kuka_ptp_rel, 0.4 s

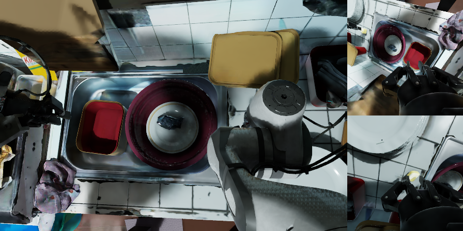R joints 29 12 -23 -139 9 151 -17, 491 -260 166, 1 -1 -100, -26 97 -1, 40. L joints -89 25 99 -129 -48 111 14, 501 276 320, 0 -33 -94, -35 89 -31, 37. Camera 358 -130 916, 24 15 -96, 2 -99 -14

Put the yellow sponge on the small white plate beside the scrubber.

R: PTP_REL {A1 2.87, A2 1.88, A3 -2.51, A4 0.58, A5 2.76, A6 0.57, A7 24.46}
R: GRIP(47.7)
L: PTP_REL {A1 0.00, A2 -0.07, A3 0.00, A4 0.00, A5 0.02, A6 0.04, A7 0.00}
L: GRIP(36.4)
